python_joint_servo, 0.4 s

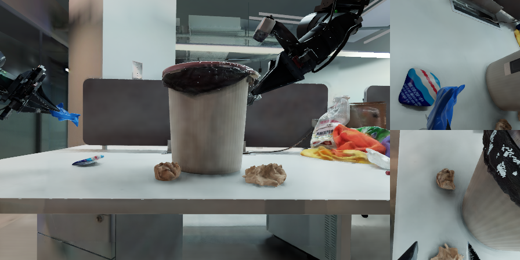R joints 6 97 82 -50 -48 -70, 372 -132 189, 17 76 -62, 99 -11 13, 40. L joints 24 118 94 -32 56 0, 501 378 153, 62 -62 -48, -16 -70 69, 5. Camera -47 -18 112, 100 3 -1, 3 -100 2
right.servo_j([0.100, 1.685, 1.424, -0.873, -0.837, -1.228])
right.gripper.move(0.040)
left.servo_j([0.411, 2.057, 1.637, -0.555, 0.970, 0.007])
left.gripper.move(0.005)

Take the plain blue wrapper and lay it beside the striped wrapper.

right.servo_j([0.021, 1.819, 1.419, -0.946, -0.830, -1.398])
left.servo_j([0.420, 2.185, 1.692, -0.516, 0.843, -0.262])
left.gripper.move(0.000)
